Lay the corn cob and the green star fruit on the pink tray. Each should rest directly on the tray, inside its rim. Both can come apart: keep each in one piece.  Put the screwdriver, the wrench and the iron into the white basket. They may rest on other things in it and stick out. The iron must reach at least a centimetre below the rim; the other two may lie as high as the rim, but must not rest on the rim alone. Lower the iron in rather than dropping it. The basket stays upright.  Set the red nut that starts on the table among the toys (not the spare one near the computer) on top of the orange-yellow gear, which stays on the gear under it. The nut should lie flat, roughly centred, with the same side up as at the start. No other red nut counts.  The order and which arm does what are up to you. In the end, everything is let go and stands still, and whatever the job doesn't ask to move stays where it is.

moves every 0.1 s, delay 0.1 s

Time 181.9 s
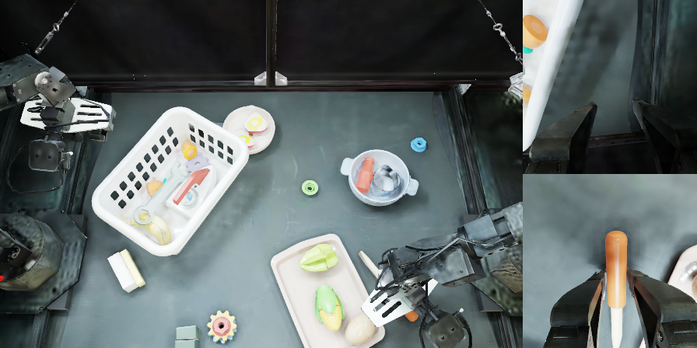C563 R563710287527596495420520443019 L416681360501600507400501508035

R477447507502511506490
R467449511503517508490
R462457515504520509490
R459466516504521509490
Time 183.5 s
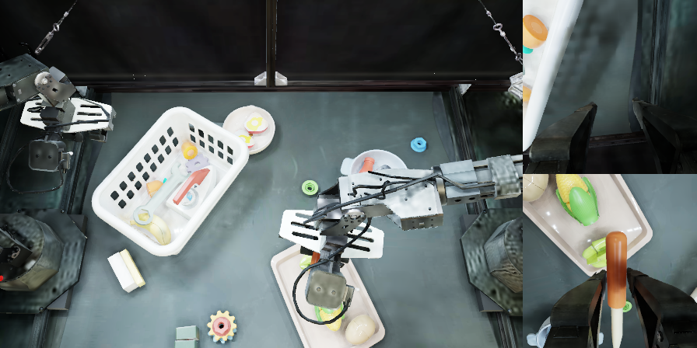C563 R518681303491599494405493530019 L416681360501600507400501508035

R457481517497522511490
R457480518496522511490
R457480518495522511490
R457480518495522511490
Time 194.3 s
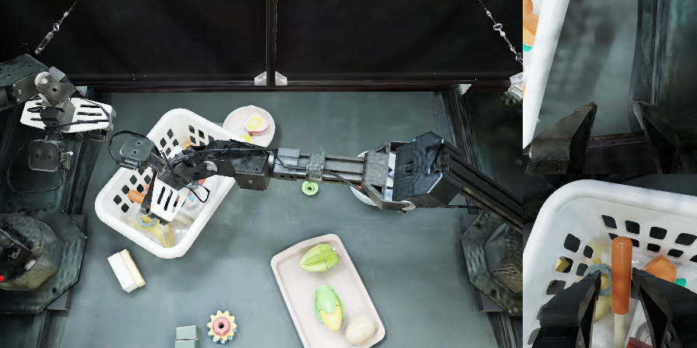C563 R439695333431572494517524596030 L416681360501600507400501508035

R516431499
R519431499
R522441498
R523449498
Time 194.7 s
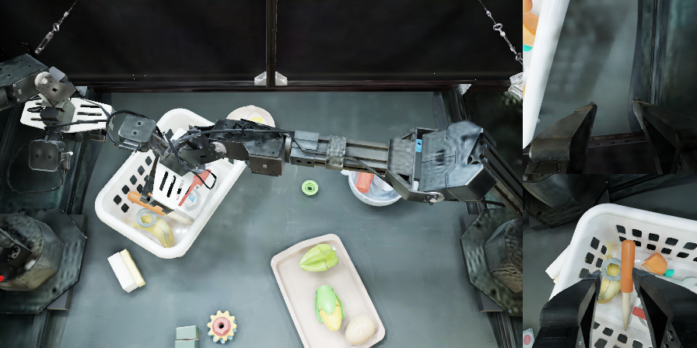C563 R445675331430571494516524596030 L416681360501600507400501508035

R516470500
R510488501
R505498503
R504499503
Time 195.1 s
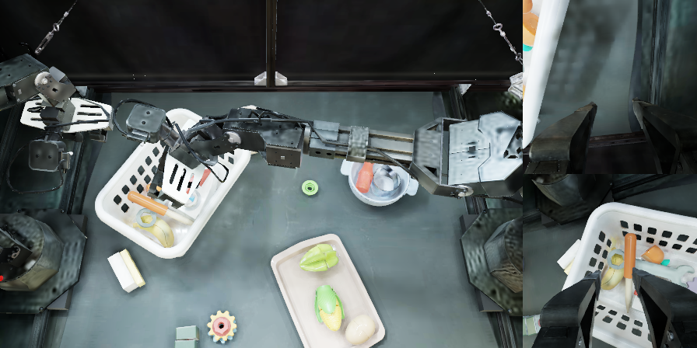C563 R449672330430571494516524596030 L416681360501600507400501508035

R503496503
R502497503
R502497503
R501493503
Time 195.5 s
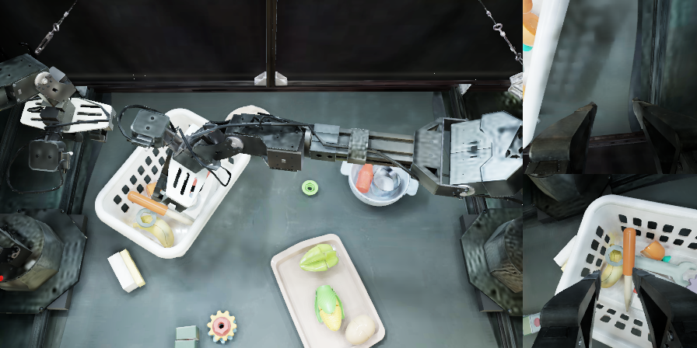C563 R450675330430572494517524596030 L416681360501600507400501508035

R501490503
R501488503
R501489503
R501489504
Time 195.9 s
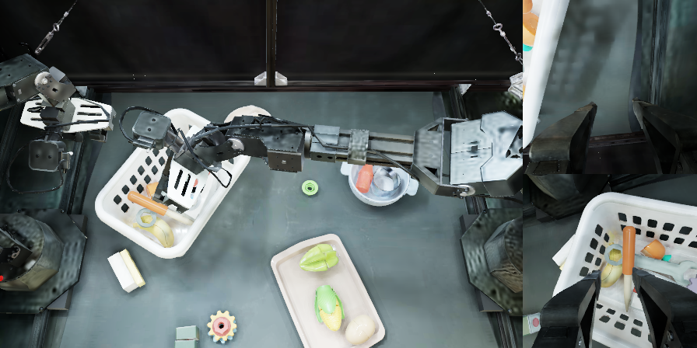C563 R450675330430572494517524596030 L416681360501600507400501508035

R501489503
R500491504
R500495504
R500498503
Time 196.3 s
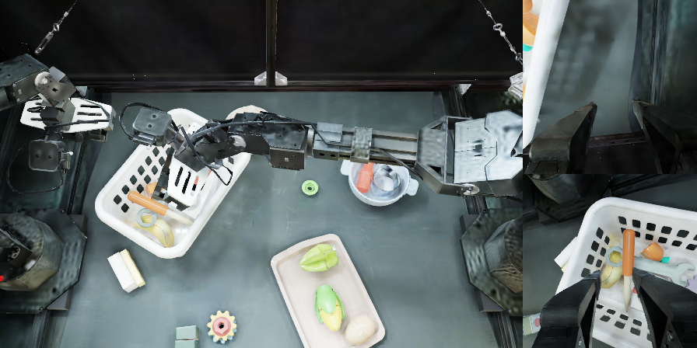C563 R450673331429571495516524596030 L416681360501600507400501508035

hold
R500498500
R500498499
hold
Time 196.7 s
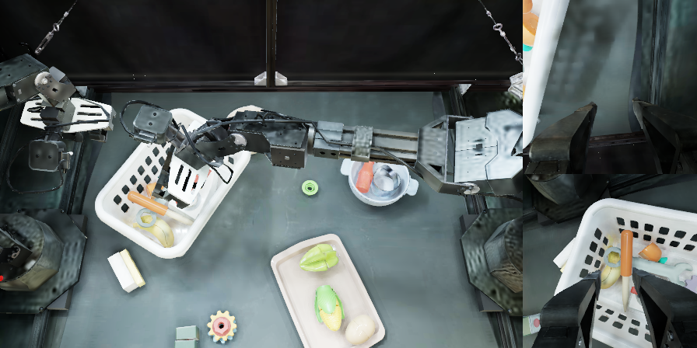C563 R450672331429570495516524596030 L416681360501600507400501508035

hold
hold
hold
hold
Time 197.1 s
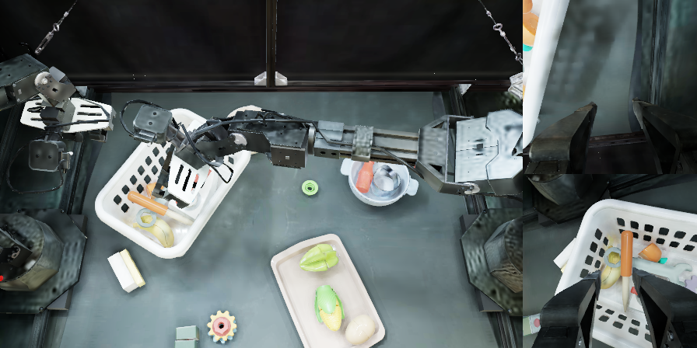C563 R450672331429570495516524596030 L416681360501600507400501508035

hold
hold
hold
hold
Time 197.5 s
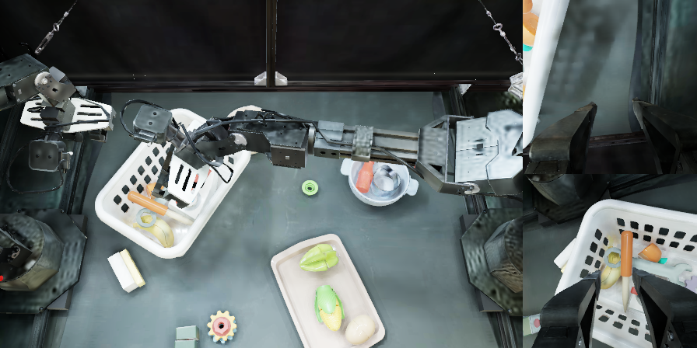C563 R450672331429570495516524596030 L416681360501600507400501508035

hold
hold
hold
hold
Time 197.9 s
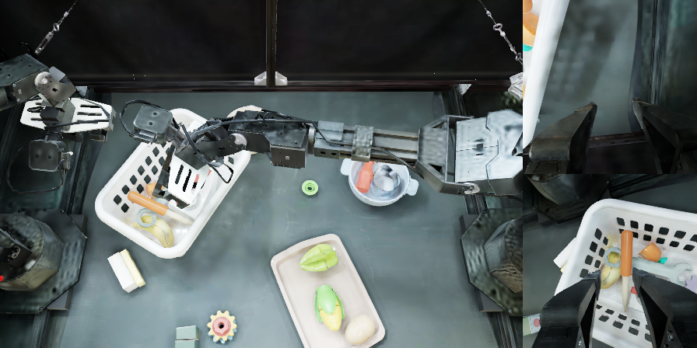C563 R450673331429570495516524596030 L416681360501600507400501508035

done
